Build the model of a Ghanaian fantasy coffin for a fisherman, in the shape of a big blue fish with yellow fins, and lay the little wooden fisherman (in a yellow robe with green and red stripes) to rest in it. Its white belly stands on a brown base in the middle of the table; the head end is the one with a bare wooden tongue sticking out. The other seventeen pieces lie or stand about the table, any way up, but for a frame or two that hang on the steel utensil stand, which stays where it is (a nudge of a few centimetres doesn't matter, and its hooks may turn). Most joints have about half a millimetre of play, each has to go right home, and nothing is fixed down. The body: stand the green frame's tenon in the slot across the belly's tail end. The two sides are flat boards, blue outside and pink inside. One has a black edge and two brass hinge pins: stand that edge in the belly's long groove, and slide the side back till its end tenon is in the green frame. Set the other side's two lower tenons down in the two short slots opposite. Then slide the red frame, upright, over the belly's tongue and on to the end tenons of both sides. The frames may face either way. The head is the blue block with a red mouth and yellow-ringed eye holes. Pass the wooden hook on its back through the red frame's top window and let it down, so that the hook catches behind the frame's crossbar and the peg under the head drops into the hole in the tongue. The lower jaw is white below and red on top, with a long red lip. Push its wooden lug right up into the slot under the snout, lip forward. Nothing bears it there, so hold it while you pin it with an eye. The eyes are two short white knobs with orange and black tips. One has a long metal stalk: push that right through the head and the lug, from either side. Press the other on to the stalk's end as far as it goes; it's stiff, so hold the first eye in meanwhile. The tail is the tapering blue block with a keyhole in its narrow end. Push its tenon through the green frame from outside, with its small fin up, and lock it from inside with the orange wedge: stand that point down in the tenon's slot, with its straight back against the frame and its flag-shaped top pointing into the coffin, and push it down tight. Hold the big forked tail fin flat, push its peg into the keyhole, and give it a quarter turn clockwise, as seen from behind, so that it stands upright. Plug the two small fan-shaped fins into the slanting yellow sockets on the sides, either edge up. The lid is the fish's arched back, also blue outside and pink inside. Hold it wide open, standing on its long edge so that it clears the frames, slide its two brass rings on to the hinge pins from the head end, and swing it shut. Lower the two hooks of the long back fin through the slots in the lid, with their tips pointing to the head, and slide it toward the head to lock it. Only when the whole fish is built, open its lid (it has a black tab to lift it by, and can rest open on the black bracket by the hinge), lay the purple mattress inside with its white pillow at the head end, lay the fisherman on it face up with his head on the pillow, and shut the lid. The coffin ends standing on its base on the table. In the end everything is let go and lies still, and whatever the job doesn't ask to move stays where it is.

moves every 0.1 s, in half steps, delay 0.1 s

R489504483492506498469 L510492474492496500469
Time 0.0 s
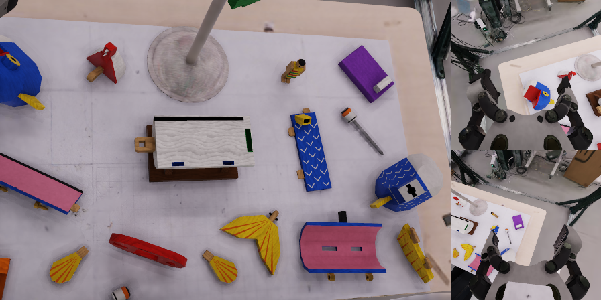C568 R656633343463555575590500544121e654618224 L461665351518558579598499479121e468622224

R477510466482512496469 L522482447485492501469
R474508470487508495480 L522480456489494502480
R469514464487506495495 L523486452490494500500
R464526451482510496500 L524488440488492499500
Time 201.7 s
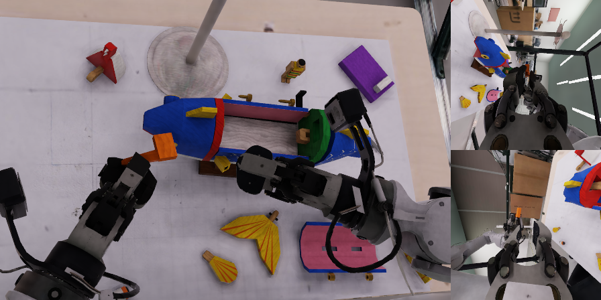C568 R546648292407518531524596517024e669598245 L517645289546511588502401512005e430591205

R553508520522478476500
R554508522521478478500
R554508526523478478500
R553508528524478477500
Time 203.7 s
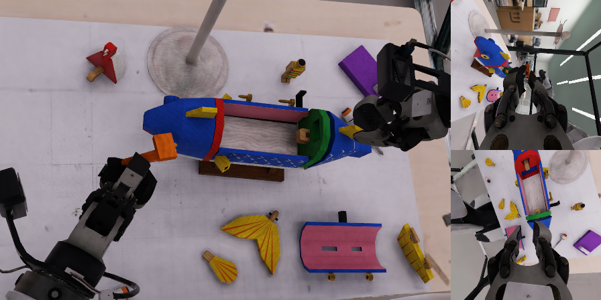C568 R592660309441581494521523595024e674581254 L517645289546511588502401512005e430591205

R518506512511488488500
R515506505508488490500
R515508505511486488500
R513508507510488490500
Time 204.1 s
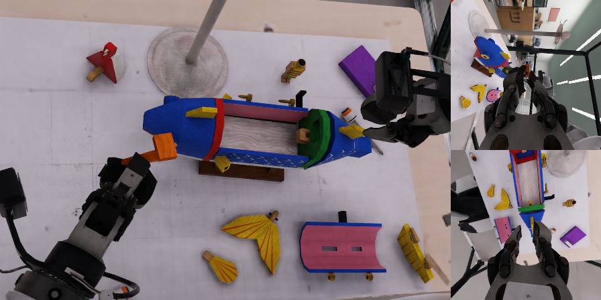C568 R597662312450587496512512599024e673581255 L517645289546511588502401512005e430591205

R511506506508488492500
R509506504508488490500
R511506505510490490500
R509506504510490492500
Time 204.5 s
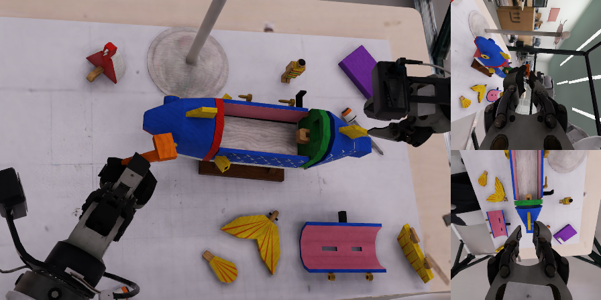C568 R600664313457590498504504600024e673581255 L517645289546511588502401512005e430591205

R508504502505492495500
R504502499
hold
hold
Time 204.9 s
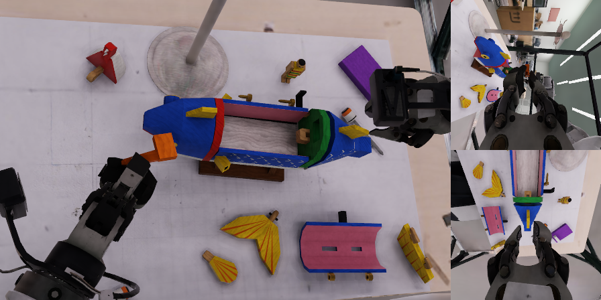C568 R601664313460592499500501600024e673581256 L517645289546511588502401512005e430591205

hold
R493514503498502498500
R487526503
R488520499
R490520498497502497500
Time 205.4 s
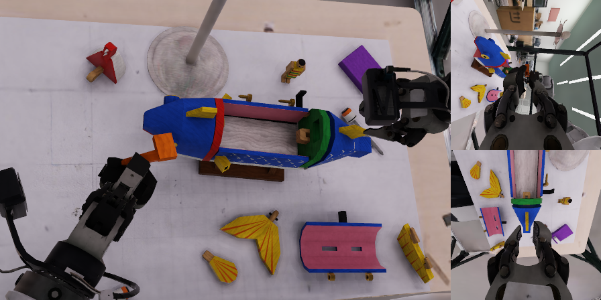C568 R600667314461592499501501600024e672582257 L517645289546511588502401512005e430591205

R491520502
R488520499
R494514499
R494512499498502498500
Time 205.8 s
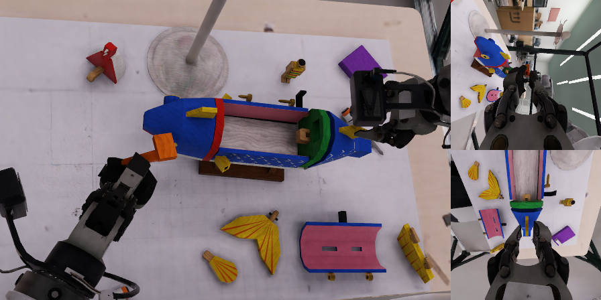C568 R598670314462593498502503600024e670584259 L517645289546511588502401512005e430591205

R494514501e493498513
R492516498e491498514
R496514501498500498500
R495512503
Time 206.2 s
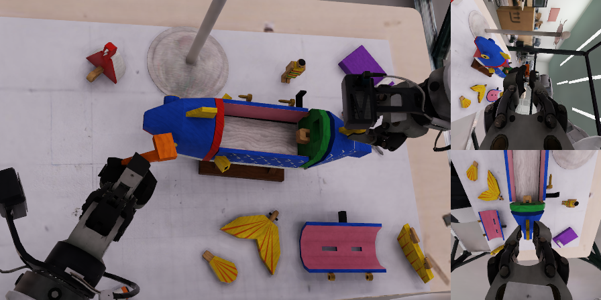C568 R597673313463593498502503600024e669584260 L517645289546511588502401512005e430591205

R495506503498502500476
R498502502498502500476
R500502500500500500488
R500502500500500500493
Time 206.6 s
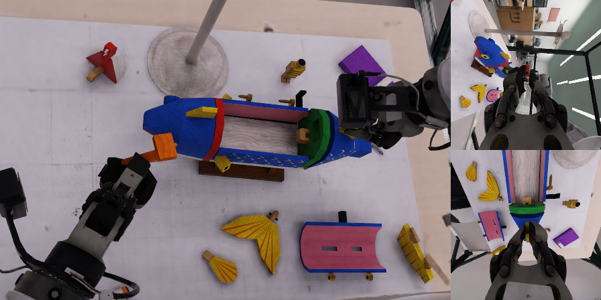C568 R596674314464593497503504600007e668584261 L517645289546511588502401512005e430591205

R502500500500500500493
R502500500500502500493
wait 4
R498500500500500498494
R498500500501500496494
R496500499501500494494
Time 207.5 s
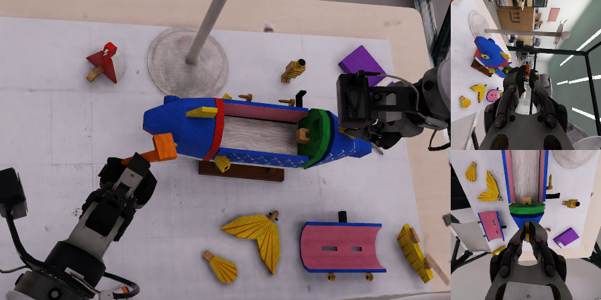C568 R596674314464593497503504600007e668584261 L517645289546511588502401512005e430591205

R494500499501498494494
R494500499501498494494
R494498499
R494498499503500497493
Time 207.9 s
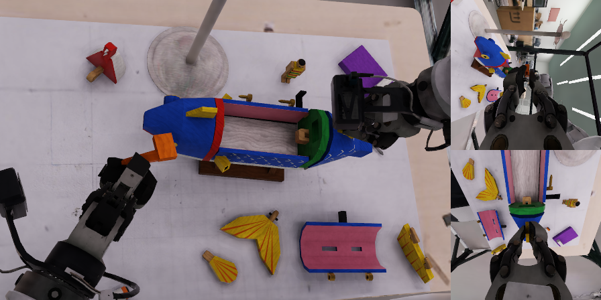C568 R596674314468595498503503600007e667584262 L517645289546511588502401512005e430591205

R492498498503500495494
R492496498
R490496500501498496494
R492496500
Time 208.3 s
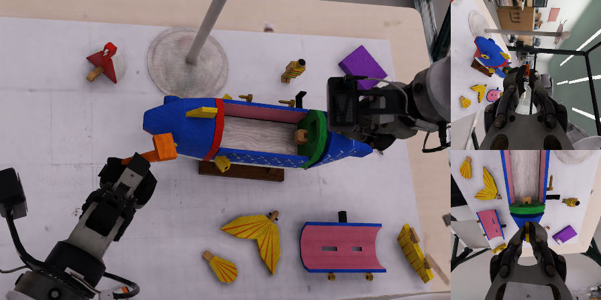C568 R595674313471596500504502600007e667585263 L517645289546511588502401512005e430591205

R488496499503498497494
R490496500
R488496499
R488500499
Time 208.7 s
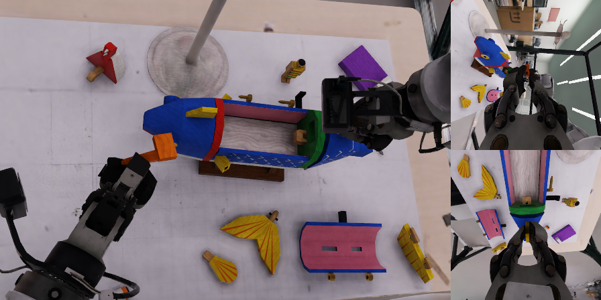C568 R594674313474596500504501600007e666585263 L517645289546511588502401512005e430591205

R485502501
R490504500
R496506499
R498508500
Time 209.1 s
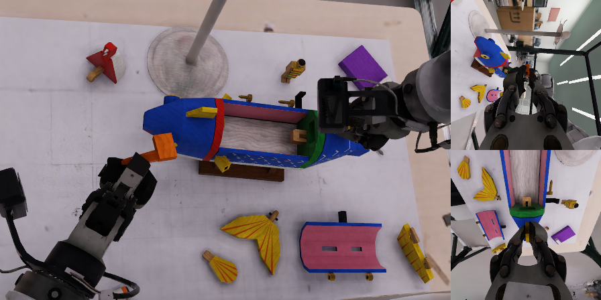C568 R593674313474596501503500600007e665585264 L517645289546511588502401512005e430591205

R496508501
R496504501
R496500499
hold
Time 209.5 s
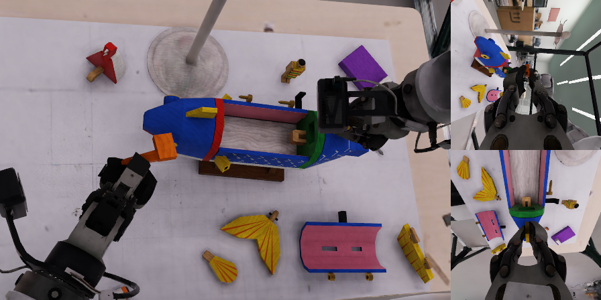C568 R593675313474596501503500600007e665585264 L517645289546511588502401512005e430591205

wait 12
R496502499500500498516
R496502499500500498516
R497500497498498500512
hold
hold
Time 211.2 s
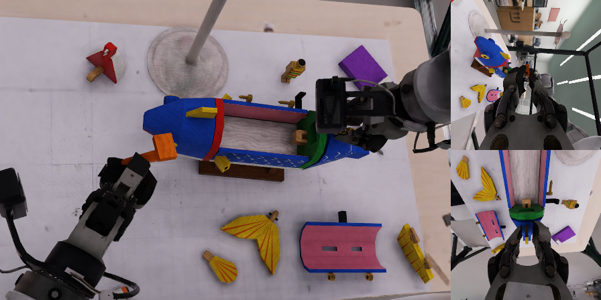C568 R593675313474597501504500600021e665586264 L517645289546511588502401512005e430591205

hold
hold
R502490500 L526484504497510495496
R506478499 L551468509496520491496
R506478501 L541466511500516492496
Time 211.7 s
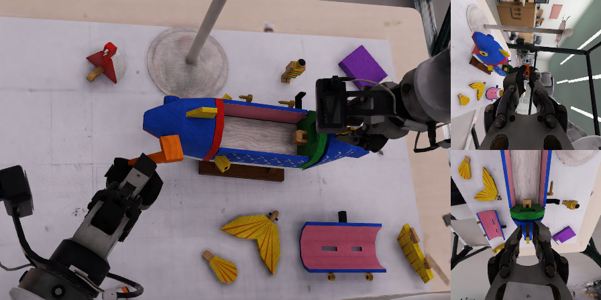C568 R593674313474597500503501600022e665585265 L520643289551512585500401514005e430591206

R505480503 L544476512499514494496
R506478501 L561480513497518493496
R505476503 L572472516498520489496
R503482503 L545480510499512494496
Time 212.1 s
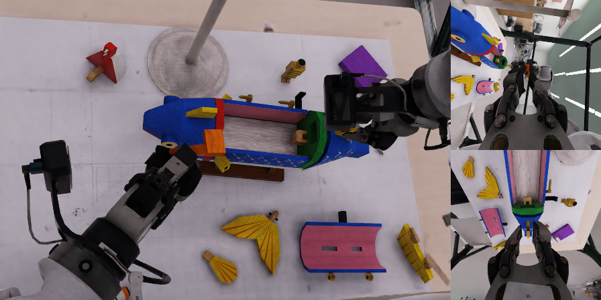C568 R594670313474597500503501600022e666583264 L531639291561511578497401516005e431593210

R503484503 L545488510499512494496
R506480501 L563494512497518493496
R508476502 L572492516498520491496
R505482503 L546494512499512494496
